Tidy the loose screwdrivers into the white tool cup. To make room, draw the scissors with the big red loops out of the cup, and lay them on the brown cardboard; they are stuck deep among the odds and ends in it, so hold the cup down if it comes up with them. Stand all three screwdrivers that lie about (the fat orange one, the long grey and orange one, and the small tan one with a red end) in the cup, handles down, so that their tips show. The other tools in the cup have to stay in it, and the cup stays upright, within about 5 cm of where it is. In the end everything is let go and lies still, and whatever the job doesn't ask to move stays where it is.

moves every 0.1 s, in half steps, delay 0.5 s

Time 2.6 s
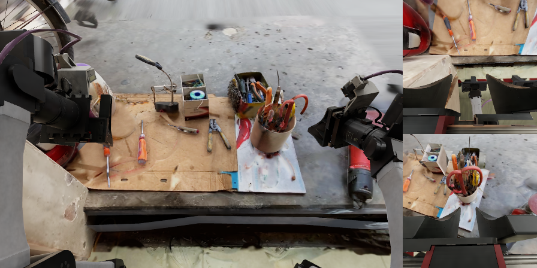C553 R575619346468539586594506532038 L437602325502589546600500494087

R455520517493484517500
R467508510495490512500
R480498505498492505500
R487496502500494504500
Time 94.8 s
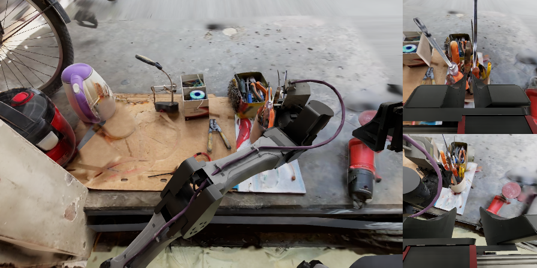C553 R594604332476551582597503526059 L561628373504523597600497496014

L502416437504502494506
L499402416505502493506
L490398398508500489534
L479400392509498487531
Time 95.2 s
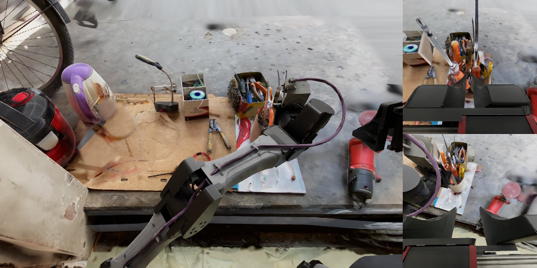C553 R594604332476551582597503526059 L561628372504525597600499496014

L474416415507496488517
L475434439507496488500
L482452467506496490500
L489464481505496491500
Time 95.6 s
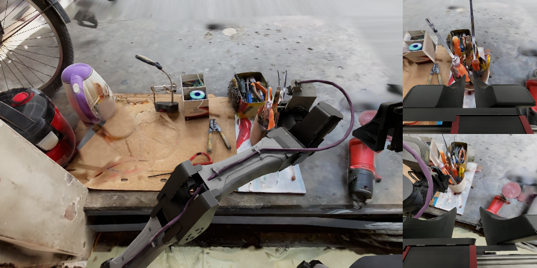C553 R594604332476551582597503526059 L561624364505528596600503494026

L496462487506496490500
L498460487506498490500
L498460487505498491500
L500458487505498491500
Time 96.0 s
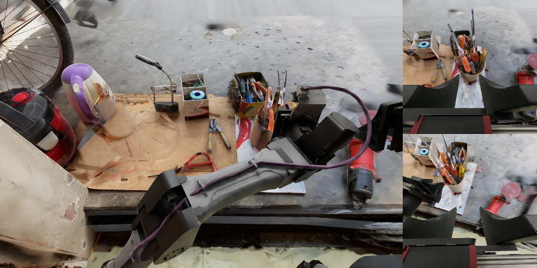C553 R594604332476551582597503526059 L558617352506527596600501493050

L498458487506498490500
L501456488506500490500
L501456488506500490500
L501458488506500490500
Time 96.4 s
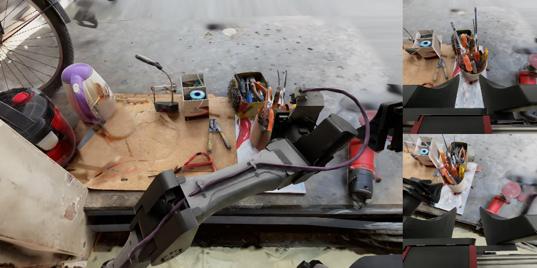C553 R594604332476551582597503526059 L557617351505527596600501495050

L501458488506500490500
L498458487505500493500
L498458487505500493500
L500458487505500493500
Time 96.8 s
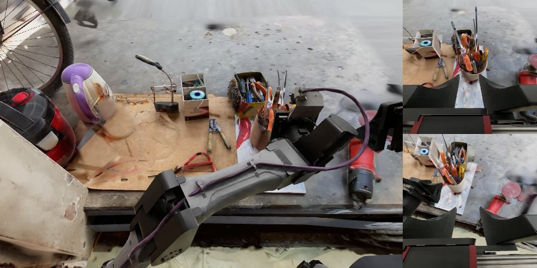C553 R594604332476551582597503526059 L557618351505527596600501495050

L500458487505500493500
L498458487505500493500
L498458487505500493500
L498458487505500493500
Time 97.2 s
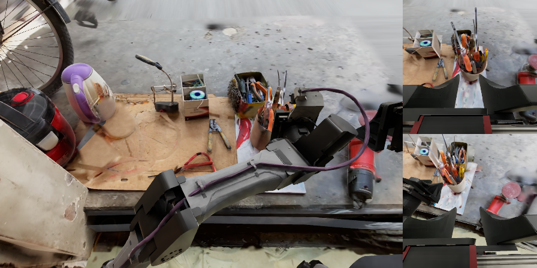C553 R594604332476551582597503526059 L557617351505526596600500495050

L500458487505500493500
L500458487505500493500
L499460489505500493500
L497462490505500493500
L497462490505500493500
L497464490504500494500
L498466492504498494500
L498466492504498494500
L498466492505500493500
L501464493505500493500
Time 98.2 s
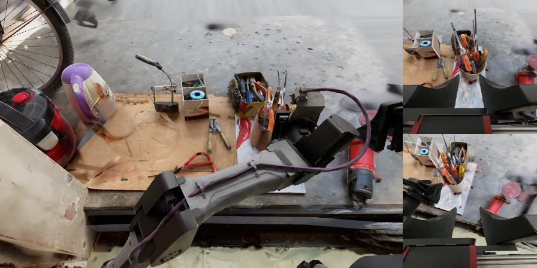C553 R594604332476551582597503526059 L557617351505526596600500495050

L500466491504500494500
L498466492504500494500
L498466492504500494500
L500466491504500494500
